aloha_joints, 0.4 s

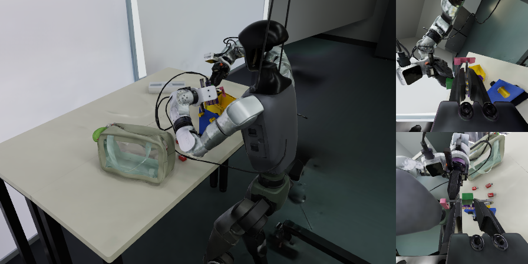R joints -83 -76 58 2 79 44 70, 253 -68 225, -15 88 -45, 91 -6 -42, 20. L joints -48 29 -22 -1 -15 -34 -73, 214 -41 214, -25 -96 -16, -43 26 -86, 3. Camera -434 949 760, 51 -69 -52, -80 -60 0
[-0.833, 0.514, -0.384, -0.012, -0.268, -0.590, -1.272, 0.04, -1.453, -1.328, 1.009, 0.036, 1.372, 0.764, 1.220, 0.24]

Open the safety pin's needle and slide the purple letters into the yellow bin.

[-0.807, 0.496, -0.370, 0.023, -0.224, -0.730, -1.271, 0.00, -1.453, -1.326, 1.009, 0.036, 1.372, 0.763, 1.222, 0.09]
